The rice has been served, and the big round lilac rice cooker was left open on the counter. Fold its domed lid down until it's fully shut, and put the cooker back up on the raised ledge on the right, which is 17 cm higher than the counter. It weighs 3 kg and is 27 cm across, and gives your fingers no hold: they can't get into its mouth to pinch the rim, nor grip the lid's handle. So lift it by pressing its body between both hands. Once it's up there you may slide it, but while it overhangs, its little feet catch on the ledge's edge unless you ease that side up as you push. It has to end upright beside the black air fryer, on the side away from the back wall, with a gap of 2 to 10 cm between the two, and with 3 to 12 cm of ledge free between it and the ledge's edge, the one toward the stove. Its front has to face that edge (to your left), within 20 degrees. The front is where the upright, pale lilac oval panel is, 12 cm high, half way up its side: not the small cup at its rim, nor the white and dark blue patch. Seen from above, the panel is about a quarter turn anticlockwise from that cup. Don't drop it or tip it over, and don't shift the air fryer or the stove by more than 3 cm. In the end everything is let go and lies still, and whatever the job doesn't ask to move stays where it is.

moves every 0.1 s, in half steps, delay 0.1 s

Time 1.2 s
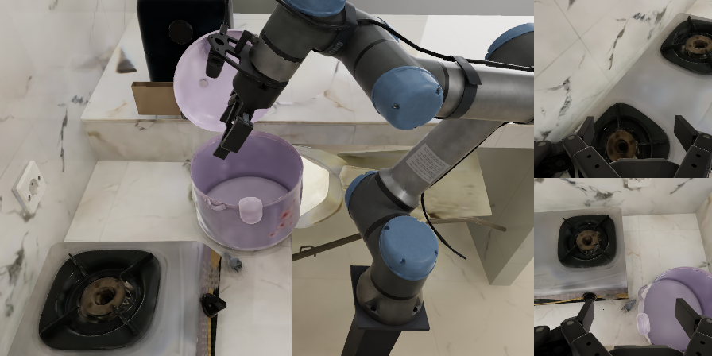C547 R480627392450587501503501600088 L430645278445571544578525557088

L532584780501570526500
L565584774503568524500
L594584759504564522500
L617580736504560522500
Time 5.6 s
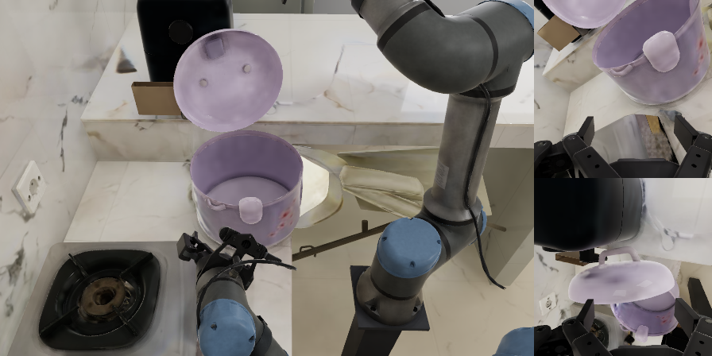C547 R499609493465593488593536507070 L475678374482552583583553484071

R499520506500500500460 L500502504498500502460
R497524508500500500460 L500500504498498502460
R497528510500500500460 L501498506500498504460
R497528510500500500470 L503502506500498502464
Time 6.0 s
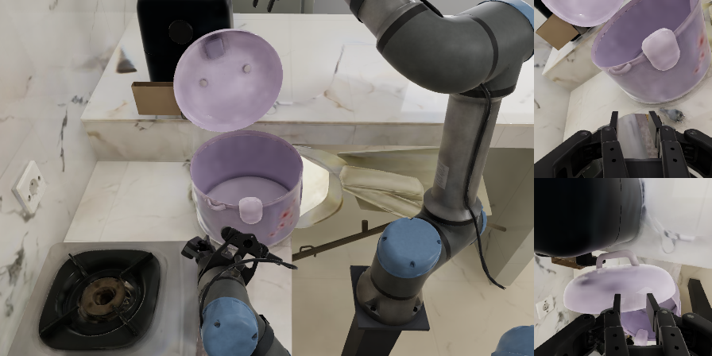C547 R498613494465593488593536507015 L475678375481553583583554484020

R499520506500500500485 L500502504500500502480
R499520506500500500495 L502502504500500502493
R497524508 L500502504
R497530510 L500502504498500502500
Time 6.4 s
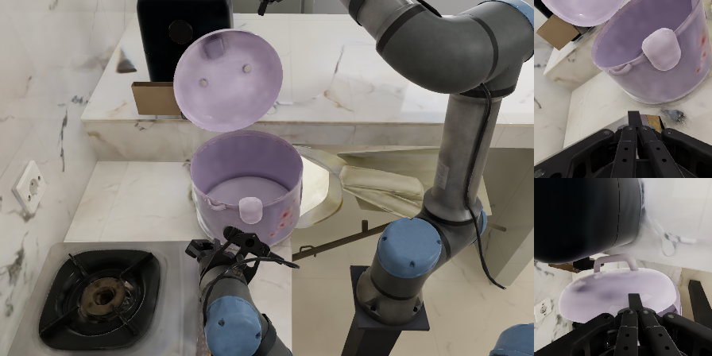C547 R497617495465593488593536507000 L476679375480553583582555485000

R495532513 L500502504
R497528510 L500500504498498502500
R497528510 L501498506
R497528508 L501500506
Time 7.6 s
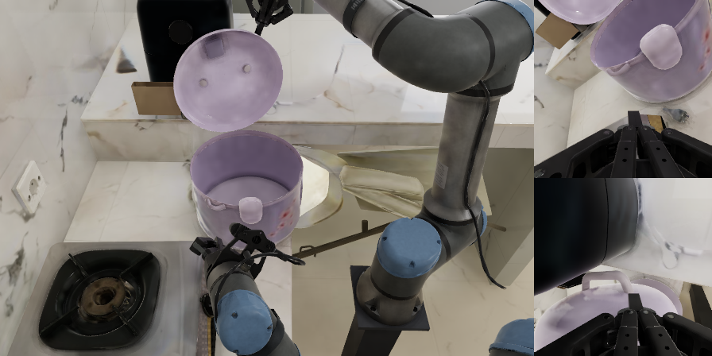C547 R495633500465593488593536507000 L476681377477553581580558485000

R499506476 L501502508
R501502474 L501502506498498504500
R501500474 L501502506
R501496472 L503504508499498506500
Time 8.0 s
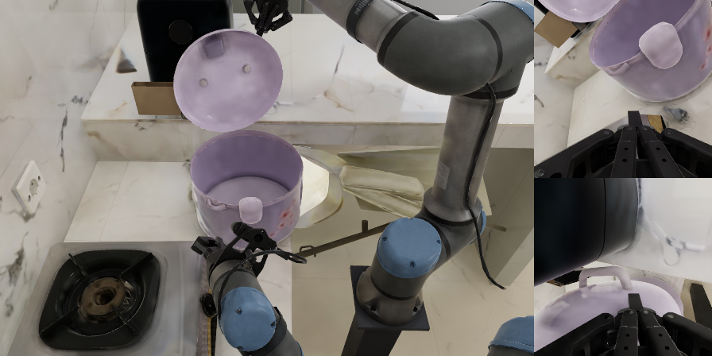C547 R495635496465593488593536507000 L476681378475554581580559485000

R499494478 L503504506
R501494478 L503502506
R501494476 L501504506498500502500
R501494472 L501504508
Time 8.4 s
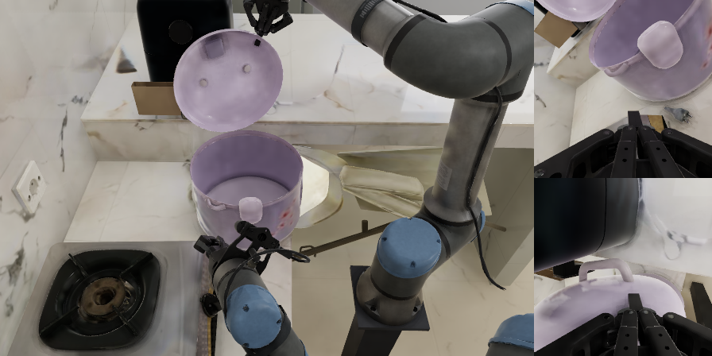C547 R495634491465593488593536507000 L477682379473554580578560486000

R501492472 L501502508498498504500
R503492470496502498500 L501502506
R504490467 L503502506498498504500
R501494478 L500502504
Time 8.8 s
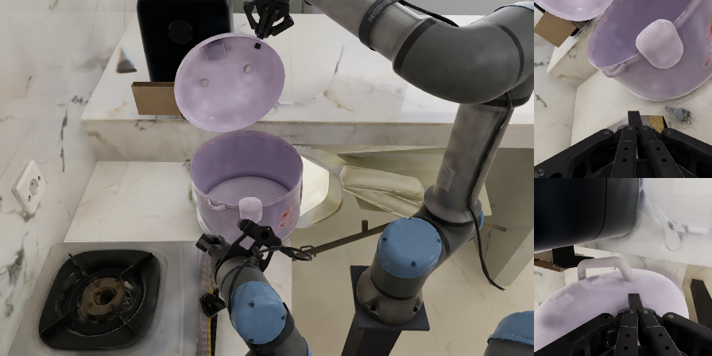C547 R495633486466593486593535505000 L477683380471554579578562486000

R501492478498500500500 L501502506
R503492473496500498500 L501502506500500502500
R504490467 L501502506500498504500
R503492472496500498500 L501500506
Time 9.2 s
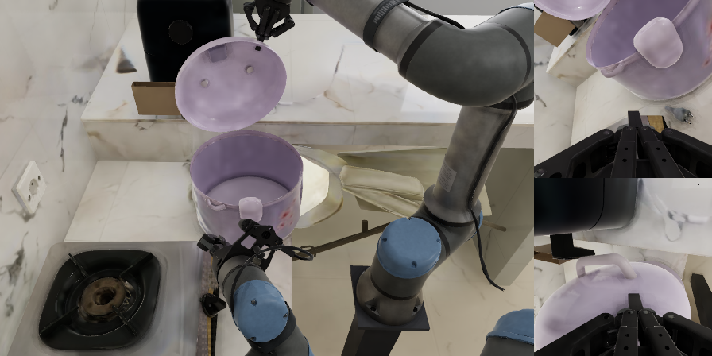C547 R496632482466593485594535504000 L477684381470554579577563486000

R503494472496502498500 L500502504
R505494469 L503502506498500502500
R504492467496502498500 L501502506
R503494473 L501502506498498504500
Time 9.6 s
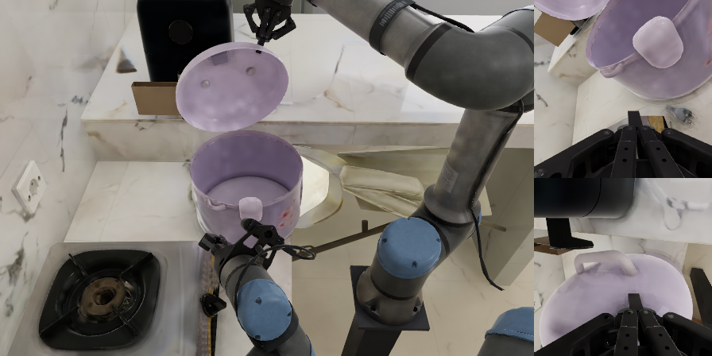C547 R497631476467593483594534503000 L477684382469554578576564486000

R503496472496500496500 L500502504
R505496469 L503500506
R506496465496500496500 L503502506498500502500
R505496471 L501502506
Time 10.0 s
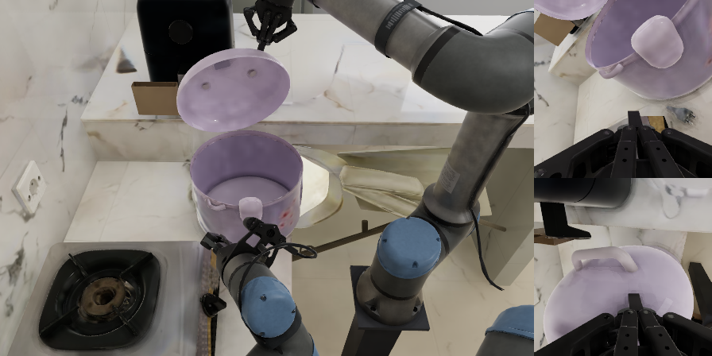C547 R497630472468593481595532502000 L477685382468554578575564486000

R503498472496502498500 L501502506498498504500
R503500470496502498500 L501502506
R504500465 L501502506
R505500471496500498500 L501502506500500502500
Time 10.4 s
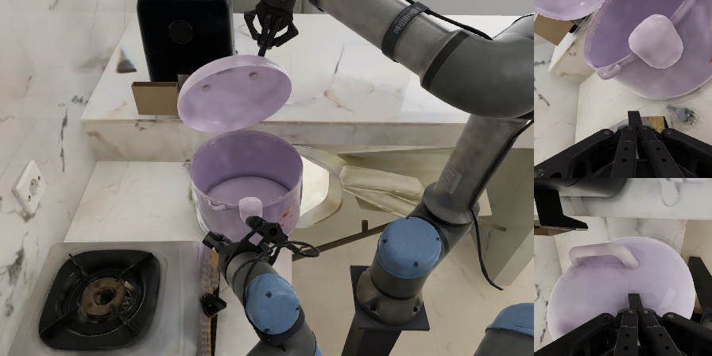C547 R498630466470593479595531500000 L478686383466554577574566487000

R505502471 L501502506498500504500
R505502471496502498500 L501500506
R504502467496502498500 L501500506498498504500
R503502473 L501502506
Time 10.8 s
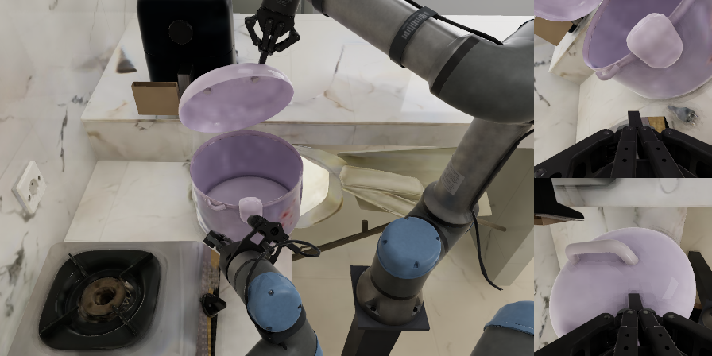C547 R498630461470593477595530499000 L478686384465554576573567486000

R503504472496500498500 L501502506
R505506469 L501502506500500502500
R504506467496502496500 L501500506498498504500
R503506473 L501500506
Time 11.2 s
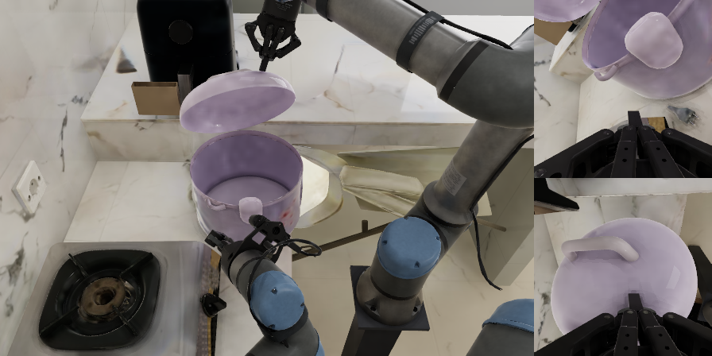C547 R499632455471592475596529498000 L478687385463554575572568487000

R503506473496502496500 L501500506
R505508471 L501502506
R504510467496500498500 L501502506500500504500
R505508473 L501502506
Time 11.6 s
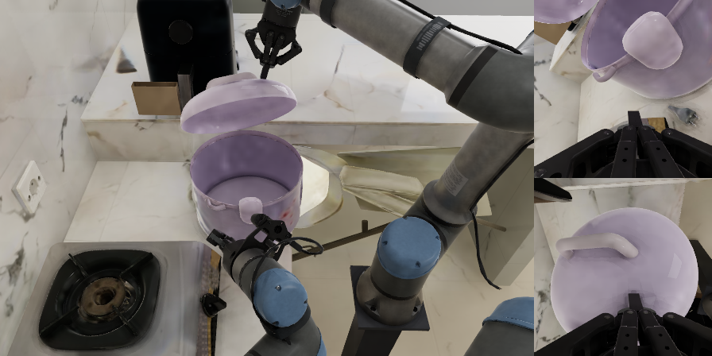C547 R500633451473592474596527496000 L478688385462554575572568487000

R503508473496500498500 L503502506498498504500
R503510473496502498500 L503502506
R503512470496502498500 L501502506
R503510473496502498500 L501502506500500502500
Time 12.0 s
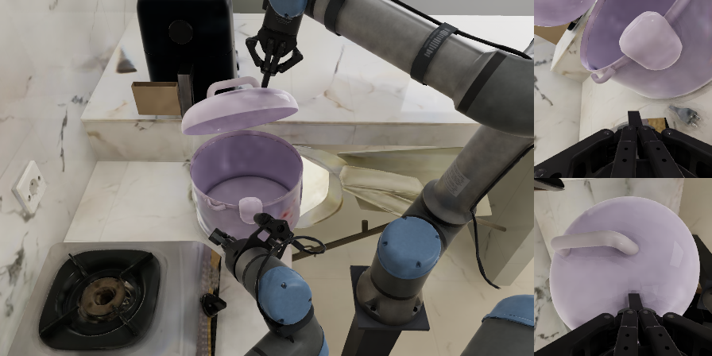C547 R500635445473592471596526495000 L478689386460554574571570487000

R503510475 L501500506
R503510477496500498500 L501500506498498504500
R503512477 L501500506
R502510480496500498500 L501502506
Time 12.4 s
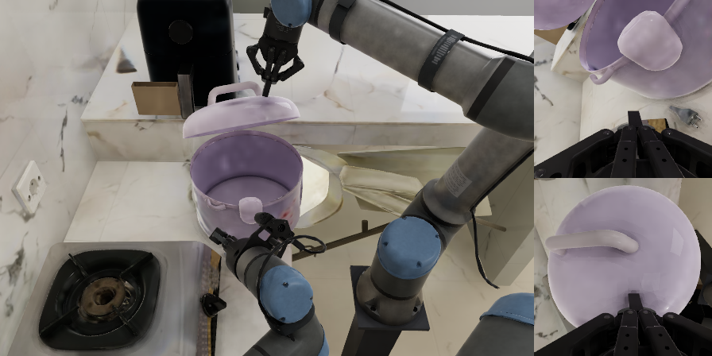C547 R501637442474592470597525494000 L478689387459554574570570487000

R502508486
R503506488 L500500504500500502500
R502508486498502498500 L502500504
R500508486 L500500504500500504500
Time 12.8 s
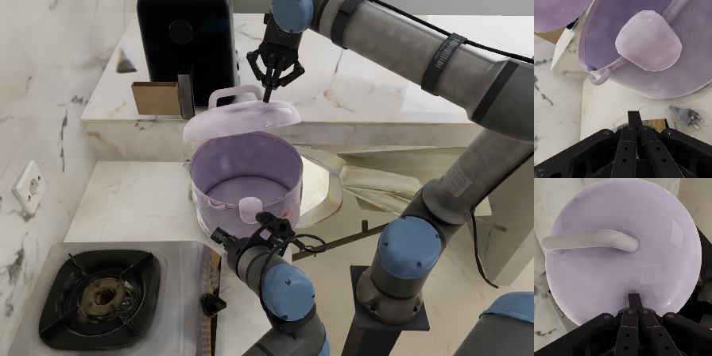C547 R501639439475591468597524493000 L479690387459554573569571487000

R501506488 L500500504
R503506490498500498500 L500500504498498502500
R503506490 L500500504
R501504492 L500500504
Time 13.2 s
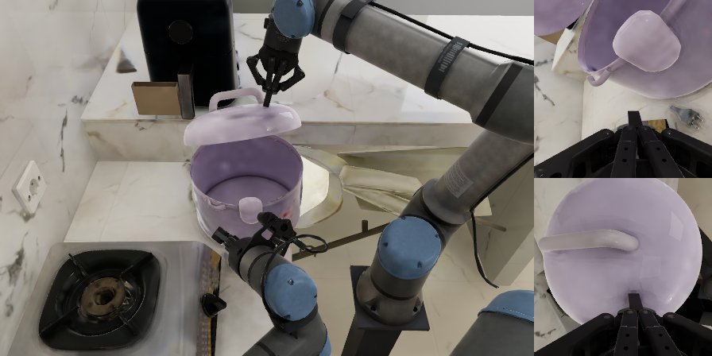C547 R501640437476591467597523492000 L479690388457554572568572487000

R499504492 L500498504
R499502492498500500500 L500498504500500502500
R501504492 L500498504
R501504494498500498500 L500500504
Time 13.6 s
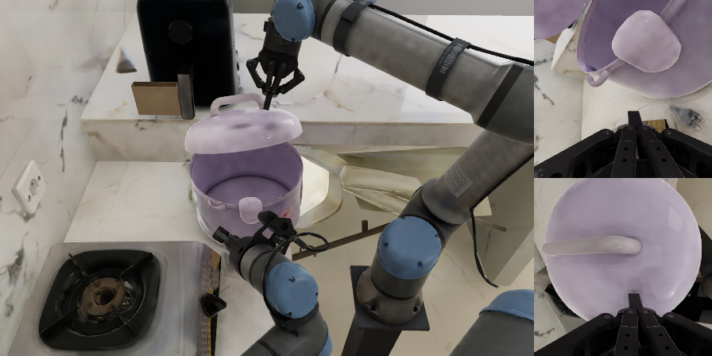C547 R501641435476591466597523492000 L479690388457554572568572487000

R501504494
R501502494498502498500 L500500502500500502500
R502502496 L500500502
R502502496 L500500504
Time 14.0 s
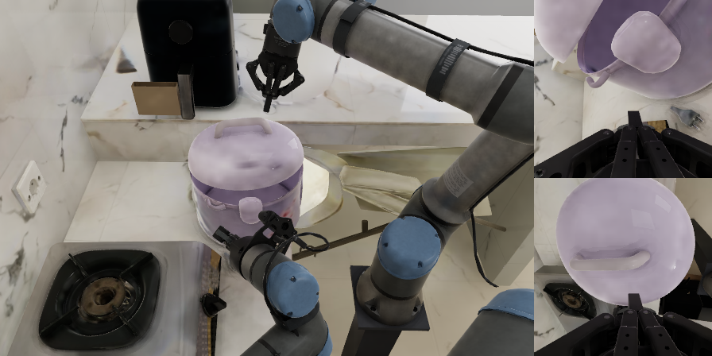C547 R501642434477591465597522491000 L479690388456553572567573487000

R502502496 L500502502500498502500
R502502496
R502502496498500500500 L500502502
R502502496 L502504504498500500500
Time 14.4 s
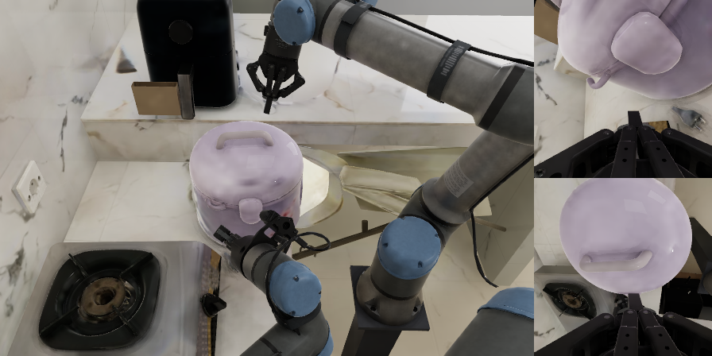C547 R502642434477591465597522491000 L479690389455553572567573488000

R502502496496500498500 L502504504
R502504496 L500502504498500502500
R500502496496502498500 L500502502500498504500
R500502496 L500502504
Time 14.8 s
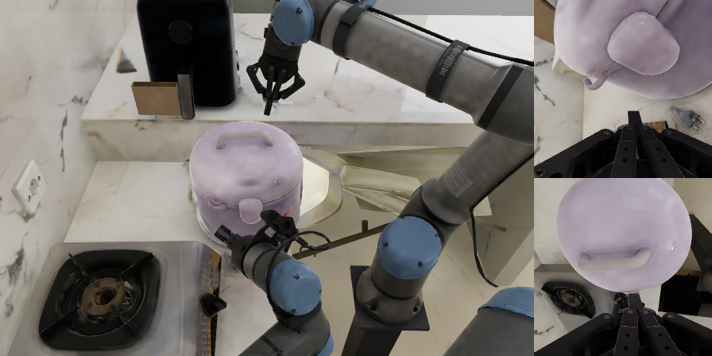C547 R502643433477590463597521490000 L479691389455553572566574487000

hold
hold
hold
hold
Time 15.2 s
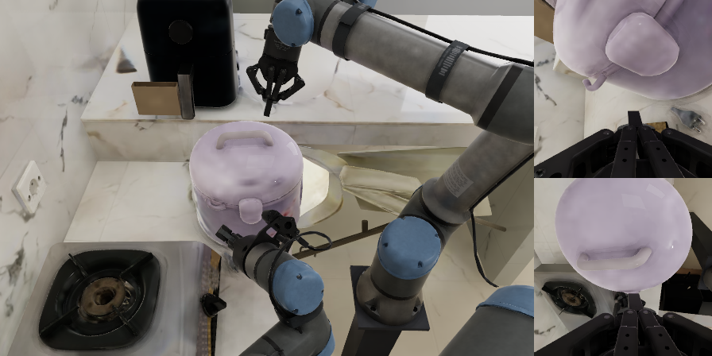C547 R502643433477590463597520490000 L479691390454553572566574488000

R497506512498500498500
R487524548492502497500
R477554595485506494500
R476586640479510492500
R489614664473512493500
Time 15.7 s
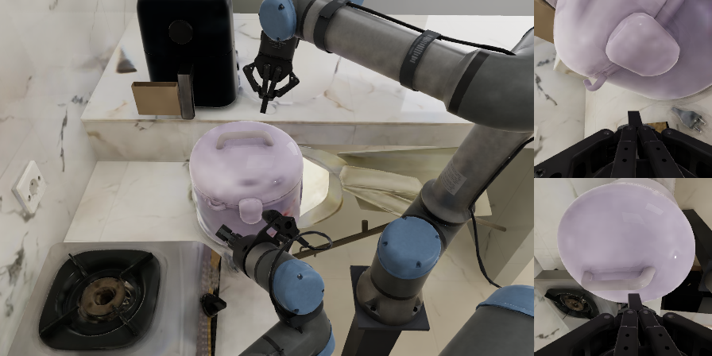C547 R499649444478588458598517486000 L479691390454553572566574488000

R506634674471514495500
R522638661472514497500
R529622632478512501500
R526584586484508502500
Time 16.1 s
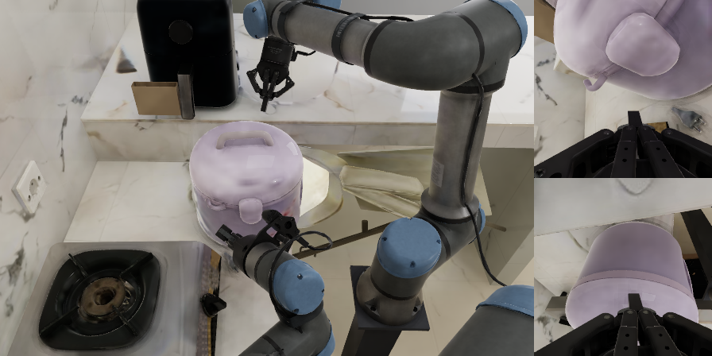C547 R501675477476579444596511474000 L479691390454553572566574488000

R512540537494504501500
R503510510
hold
hold
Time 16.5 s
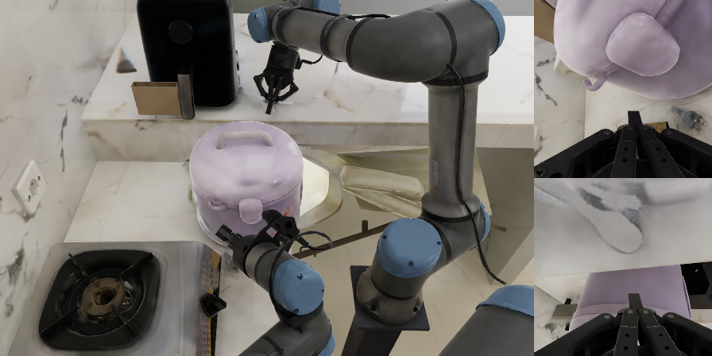C547 R503680481475577442596510472000 L479691390454553572566574488000

hold
R500502498
R500504498 L498500502498502500500
R500504496 L498500504
R500504496 L498502504500502502500
R500504496 L498502502
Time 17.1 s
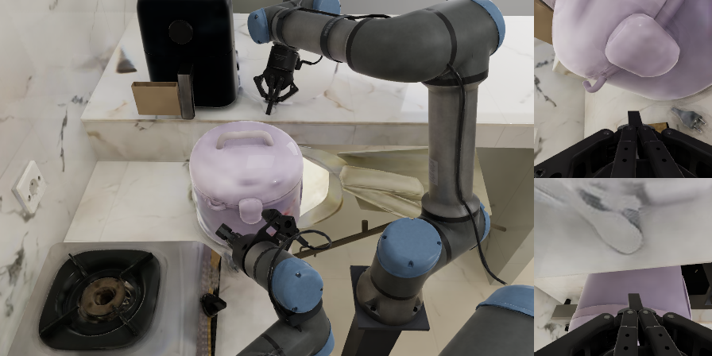C547 R503681481475578442596510472000 L479691390455553572566574487000

R500504496 L498502502
R498504496 L498502502500502500500
R498504496 L498502504
R498504496 L498502504
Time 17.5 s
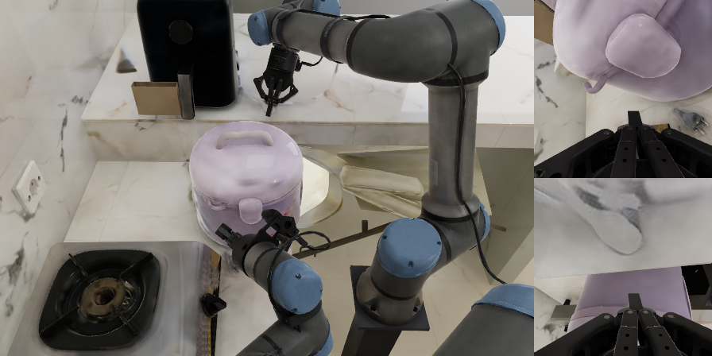C547 R502682480475578442596510472000 L479691391455552572565575487000

R500504496 L498502504500502502500
R500504496 L498500504
R500504496 L498502504
R500504496
